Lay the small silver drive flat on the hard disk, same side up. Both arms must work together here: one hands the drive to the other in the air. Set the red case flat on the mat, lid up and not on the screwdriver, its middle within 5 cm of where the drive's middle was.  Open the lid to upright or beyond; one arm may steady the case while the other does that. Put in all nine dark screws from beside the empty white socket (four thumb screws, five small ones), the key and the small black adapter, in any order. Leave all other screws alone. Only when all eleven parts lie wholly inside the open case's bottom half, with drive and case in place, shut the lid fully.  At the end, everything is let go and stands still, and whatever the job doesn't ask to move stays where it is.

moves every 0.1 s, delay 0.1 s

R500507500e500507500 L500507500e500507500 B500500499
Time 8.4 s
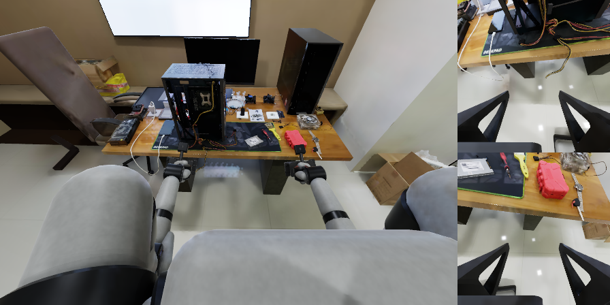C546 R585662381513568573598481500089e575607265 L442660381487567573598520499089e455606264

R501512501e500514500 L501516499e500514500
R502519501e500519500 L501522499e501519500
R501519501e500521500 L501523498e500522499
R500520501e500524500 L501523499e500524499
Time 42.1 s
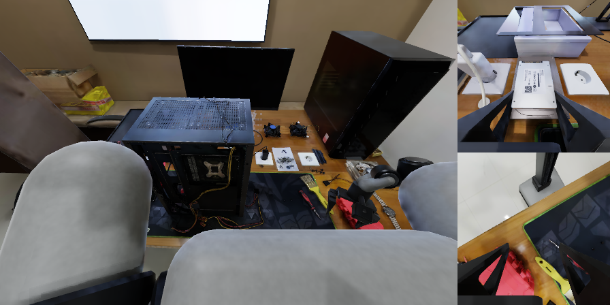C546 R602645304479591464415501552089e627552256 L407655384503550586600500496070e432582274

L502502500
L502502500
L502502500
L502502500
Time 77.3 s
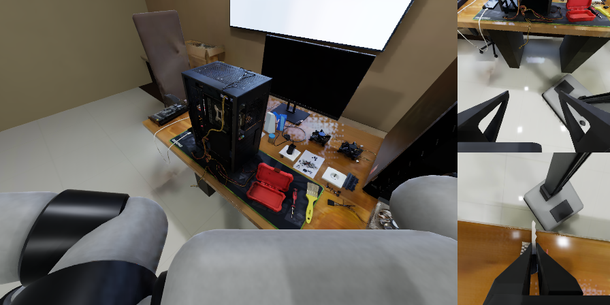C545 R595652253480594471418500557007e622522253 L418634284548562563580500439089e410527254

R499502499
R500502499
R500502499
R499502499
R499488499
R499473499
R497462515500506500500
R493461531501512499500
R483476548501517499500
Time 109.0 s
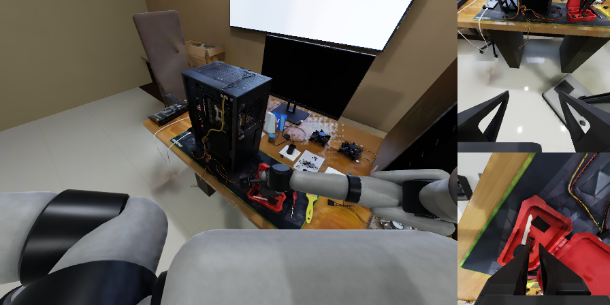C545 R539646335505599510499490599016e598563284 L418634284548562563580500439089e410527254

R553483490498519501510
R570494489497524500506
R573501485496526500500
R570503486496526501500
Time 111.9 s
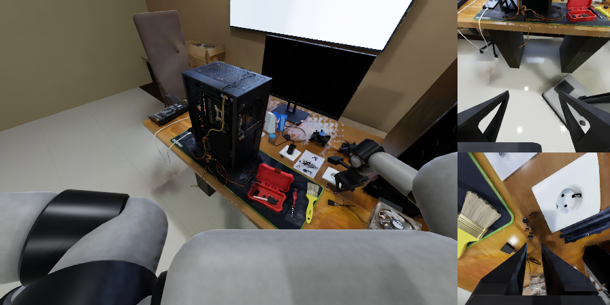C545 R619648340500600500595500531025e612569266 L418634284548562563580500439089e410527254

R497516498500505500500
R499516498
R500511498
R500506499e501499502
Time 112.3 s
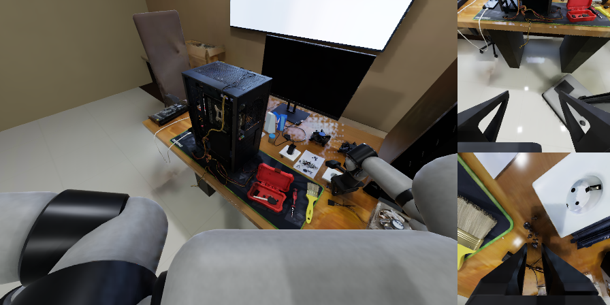C545 R617653339499600500597501525025e609574267 L418634284548562563580500439089e410527254

R500503500500500500495e501498502
R502502501501500499495
R501502500500500499492
R500503497499500500492
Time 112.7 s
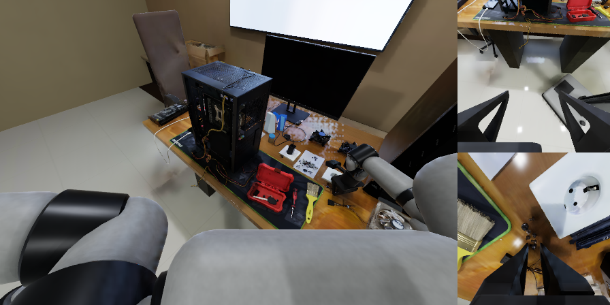C545 R617654340499600501597500524020e609573267 L418634284548562563580500439089e410527254

R499502500500500500493
R500501500500500500495
R499501500500500500495
R500501500500500500495
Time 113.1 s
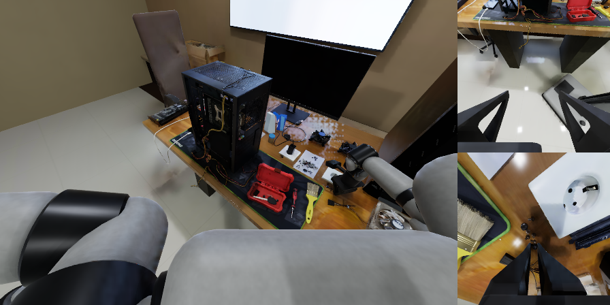C545 R618654340500600501597500524011e609573267 L418634284548562563580500439089e410527254

R500501500500500500495
R500501500500500500506
hold
hold
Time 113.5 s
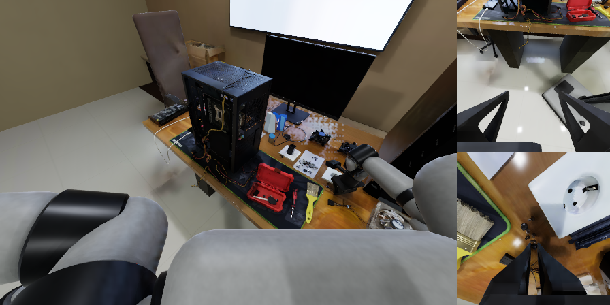C545 R618654340500600501597500524011e609573267 L418634284548562563580500439089e410527254

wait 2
R500492500500494500500
R500483500500487499500
R499473498501480498500
R497466501502475497500
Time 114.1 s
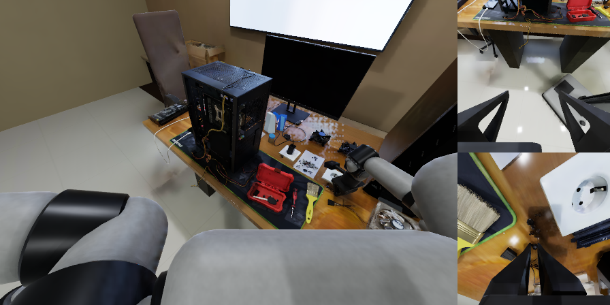C545 R617653338500600499595500532011e611571266 L418634284548562563580500439089e410527254

R484475497501473497500
R473486492501473497500
R464491492501472497500
R465492491501472497500
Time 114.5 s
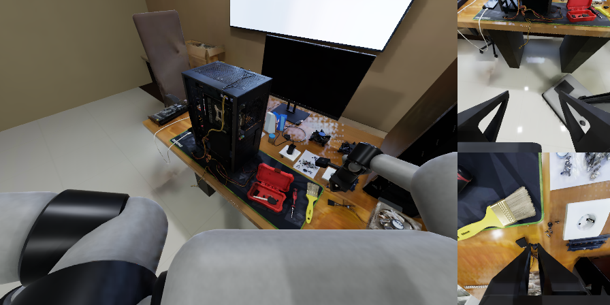C545 R609643338503600503576496565011e618558263 L418634284548562563580500439089e410527254

R465490493501472497500
R467488496502472497500
R465488496502472497500
R465490494501473497500
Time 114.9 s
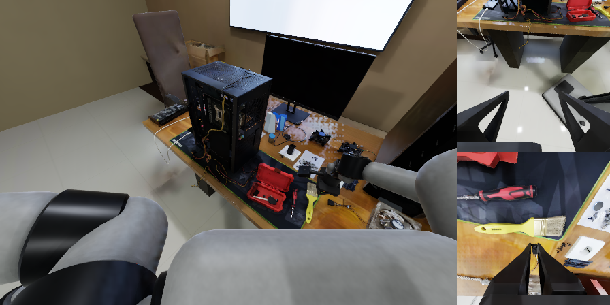C545 R590641333505600505538493592011e619551263 L418634284548562563580500439089e410527254

R457491497501474498500
R450491501502476498500e491499515
R438495508502484500500e482514525
R435497516502492500500
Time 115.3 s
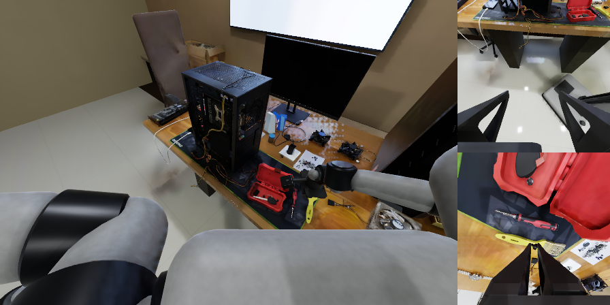C545 R571639329506600507504493600011e616551267 L418634284548562563580500439089e410527254

R435499521502497500500
R433500520
R440508515
R450512516
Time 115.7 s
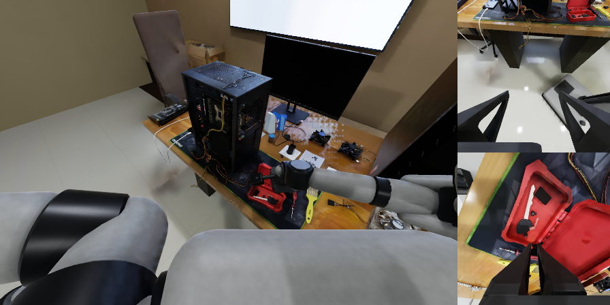C545 R546641335505600508499492600011e604561279 L418634284548562563580500439089e410527254

R472521511
R487527507
R498520502
R501507501
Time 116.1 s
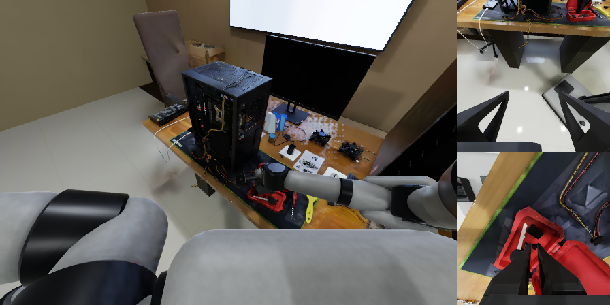C545 R537649337506600507499493600011e594569284 L418634284548562563580500439089e410527254

R499499503
R499498503
R499498503
R499498503
R500499503
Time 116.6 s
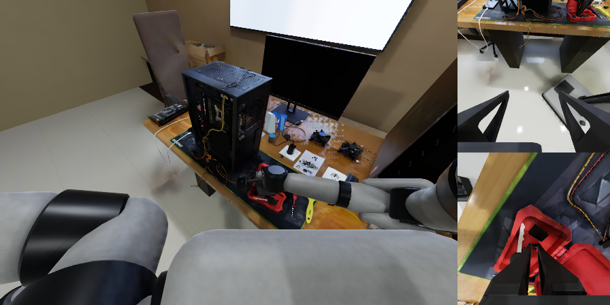C545 R537651337506600507499493600011e594570284 L418634284548562563580500439089e410527254

R500499502
hold
hold
hold
hold
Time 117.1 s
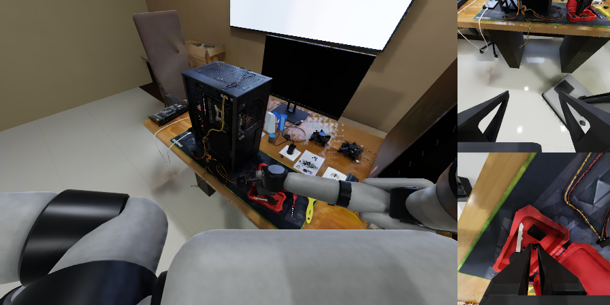C545 R537650338506600507499493600011e594570284 L418634284548562563580500439089e410527254

hold
R500501500500500500514
R500501500500500500506
hold
hold
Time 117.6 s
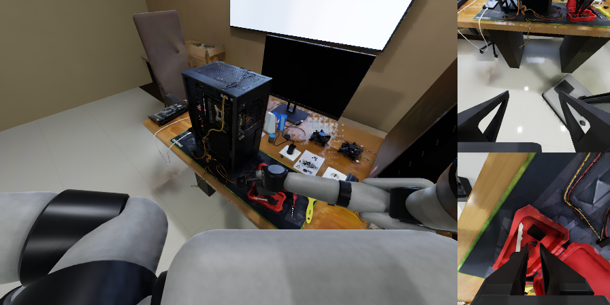C545 R537650338506600507499493600019e594570284 L418634284548562563580500439089e410527254

hold
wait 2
R500489498
R500477496
R521474492500507500505
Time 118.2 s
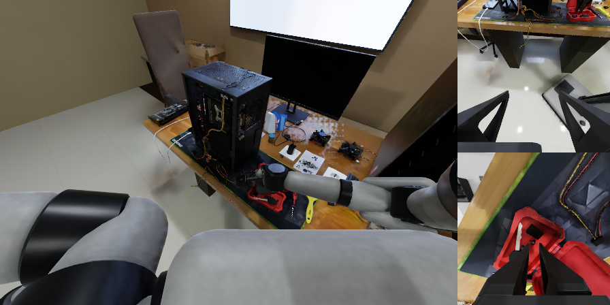C545 R536646339505599509499491600017e595569283 L418634284548562563580500439089e410527254

R542482485498513500505
R560495481496518500500
R565500483496519501500
R565504481496519501500
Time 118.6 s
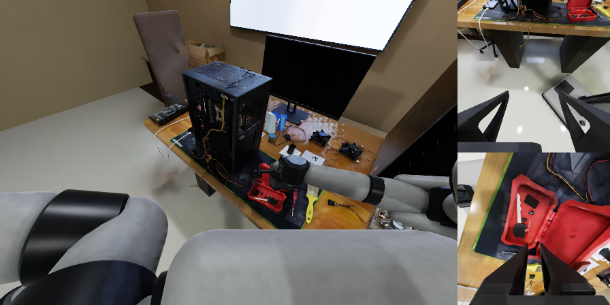C545 R547637336503599509513490599021e604563279 L418634284548562563580500439089e410527254

R562504479496519501500
R561505485496519501500
R562507489495519501500
R560509496495519501500
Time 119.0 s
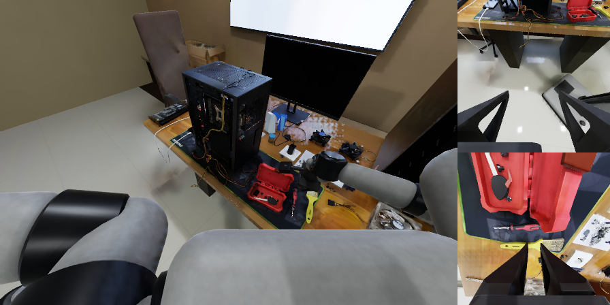C545 R576635334503600506543493590021e615560265 L418634284548562563580500439089e410527254

R558511501495518502500e508495491
R556511505496518502500e505496496
R559507508497519501500
R554508509497517502500
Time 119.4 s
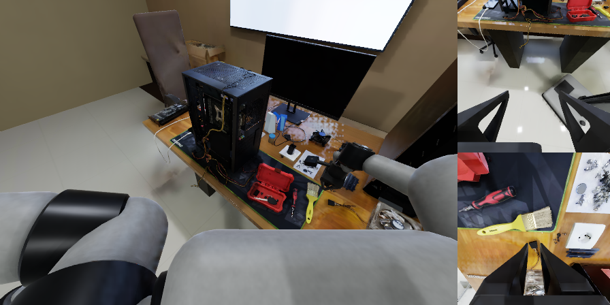C545 R600636338502600503565497576021e618559262 L418634284548562563580500439089e410527254

R549513507497516503500
R526521504498510503500
R507528502499503503500
R497519502
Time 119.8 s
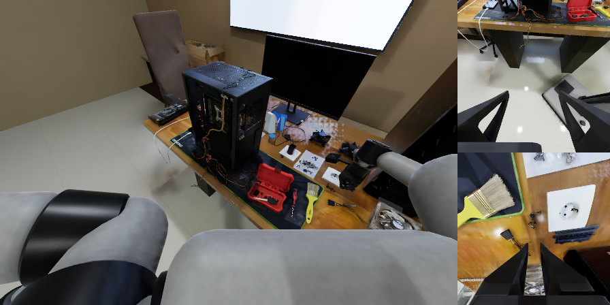C545 R619641341502600500578499563021e617561263 L418634284548562563580500439089e410527254

R496509499
R499505497
R499504497
R498504497
R498504497
R498503498
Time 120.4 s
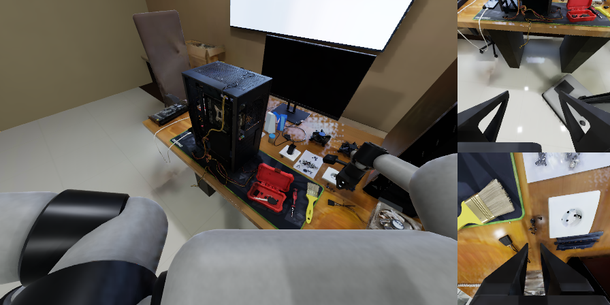C545 R618644342500600501577500563021e616563263 L418634284548562563580500439089e410527254

R499502499
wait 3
R500509500
R500518500
R499520501
R498518501500500500500
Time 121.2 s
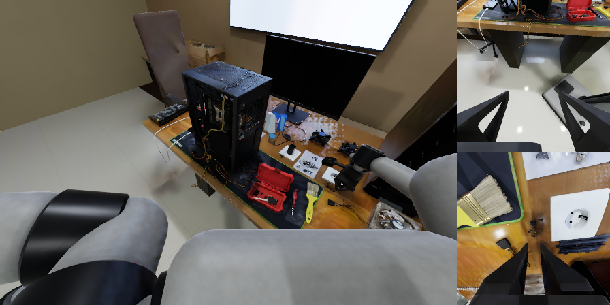C545 R618648342499600500578500563021e615565264 L418634284548562563580500439089e410527254

R500515501
R499514501
R499508502
R499503501
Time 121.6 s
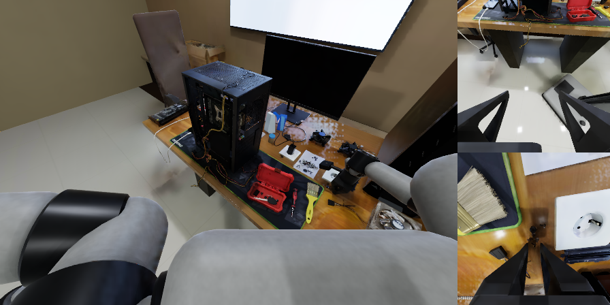C545 R618654342499600500578501563021e613568265 L418634284548562563580500439089e410527254

R499502501500500500495
R499502501500500500495
R499502500500500500492
R498502500500500500493
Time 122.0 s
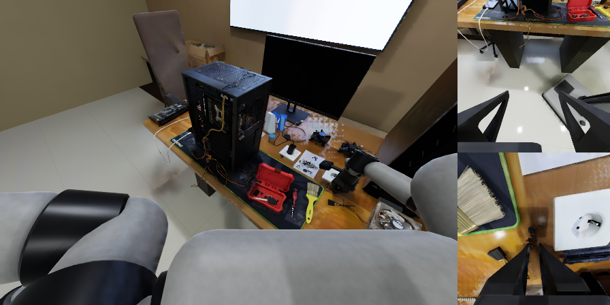C545 R618654342500600500578500562016e612569265 L418634284548562563580500439089e410527254

R498502500500500500494
R498502500500500500495
R499501500500500500495
R499501499500500500495
